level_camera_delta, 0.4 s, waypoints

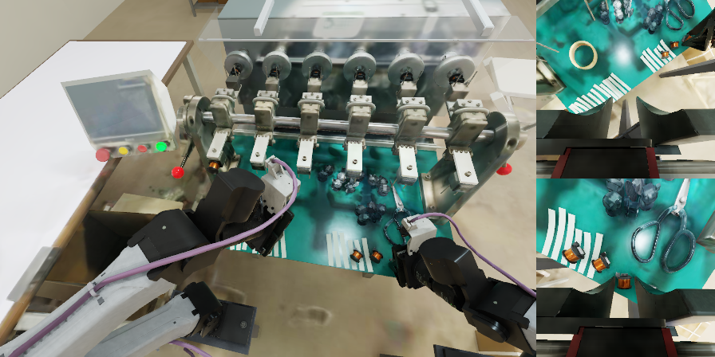R 269 662 169, -20 71 67, 96 0 29, 38. L -39 499 208, 51 71 47, 68 -1 -73, 46. Camera 680, -8 83 56, 100 10 0

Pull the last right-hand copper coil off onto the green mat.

R505427488499499499501 L500500500500500500501
